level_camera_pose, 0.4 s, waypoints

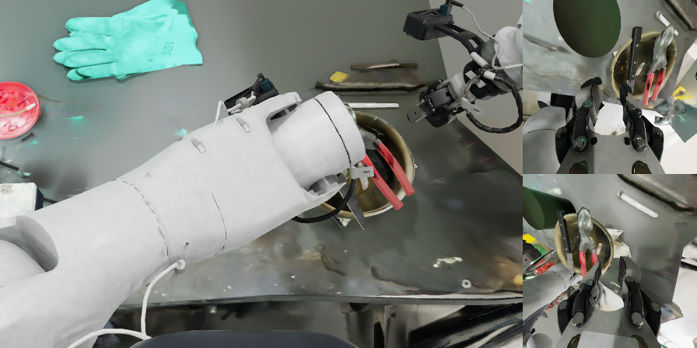R 298 720 424, -41 91 5, 81 33 48, 30. L 113 720 316, 13 94 30, 85 -26 45, 29. Camera 871, 7 91 40, 100 -8 0
R574680356459591505581533548030 L528680329513594530585474545029

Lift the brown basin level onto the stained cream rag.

R576676357460592506582533548030 L527676328514594531586473544030
